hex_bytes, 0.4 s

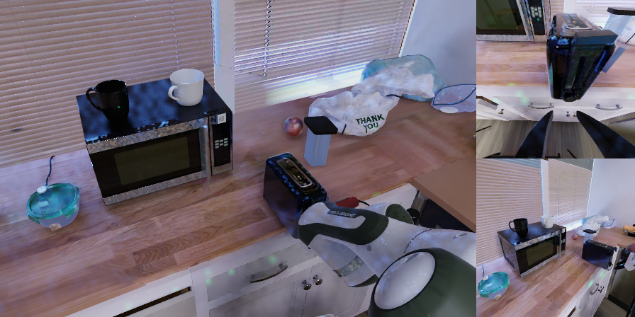R 220 799 654, -26 80 53, 90 0 44, 49. Camera 848, 0 62 78, 100 0 0

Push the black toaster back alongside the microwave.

80080687D7F981F7F96A9
